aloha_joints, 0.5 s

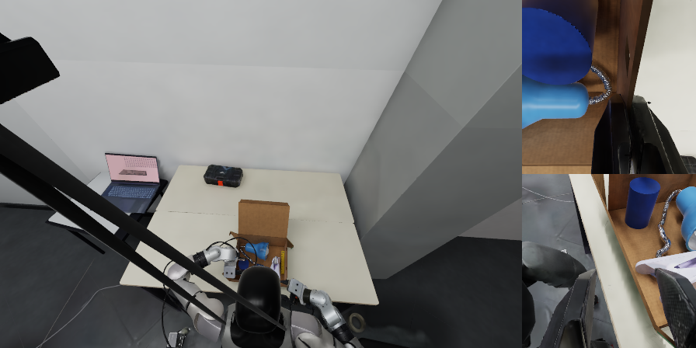R joints 29 -58 -8 -48 30 12 45, 147 -85 114, 28 85 -44, 95 -30 3, 43. L joints -72 68 -63 -19 36 -31 -70, 283 126 89, 35 0 -94, 4 100 1, 2. Camera -79 -15 1034, 69 4 -72, 5 -100 0
[-1.252, 1.186, -1.100, -0.332, 0.627, -0.544, -1.225, 0.03, 0.499, -1.011, -0.132, -0.836, 0.521, 0.209, 0.791, 0.53]

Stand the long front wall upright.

[-1.252, 1.186, -1.100, -0.332, 0.627, -0.544, -1.225, 0.00, -0.116, -1.297, 0.118, -1.021, 0.890, 0.728, 0.556, 0.60]
